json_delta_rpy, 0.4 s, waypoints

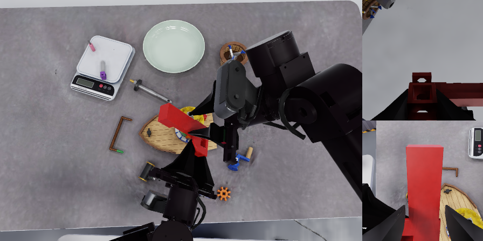R 295 -16 293, 0 74 -67, 98 -12 -14, 41. L 260 -17 244, 97 -25 -3, 19 65 73, 25. Camera 148 13 748, 32 0 -95, 0 -100 0

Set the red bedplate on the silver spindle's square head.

{"right": {"position": {"x": -1.2, "y": -48.2, "z": 28.3}, "rotation": {"roll": 3.8, "pitch": -1.4, "yaw": -1.5}, "grip": 0.45}, "left": {"position": {"x": 2.1, "y": -0.5, "z": 15.0}, "rotation": {"roll": 8.4, "pitch": -0.3, "yaw": -0.1}, "grip": 0.00}}
